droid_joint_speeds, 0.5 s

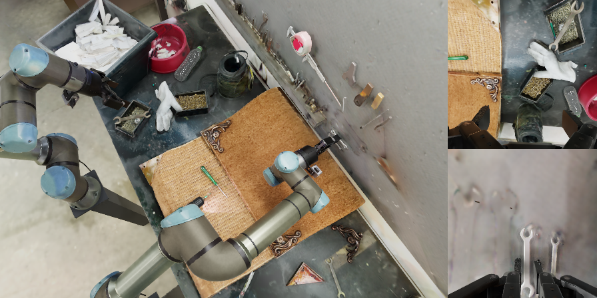R joints 93 -34 48 -14 96 89, 991 -143 225, 100 -6 0, 0 -3 -100, 17. L joints 73 -126 112 -104 -83 -16, 376 360 422, 48 -2 -88, -1 100 -3, 88. Camera 392 -245 1210, 19 30 -93, 84 -55 0

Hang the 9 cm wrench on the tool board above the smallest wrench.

[0.00, 0.00, 0.01, -0.01, 0.00, 0.00, 1.00, 0.00, 0.00, 0.00, 0.00, 0.00, 0.00, 0.00]
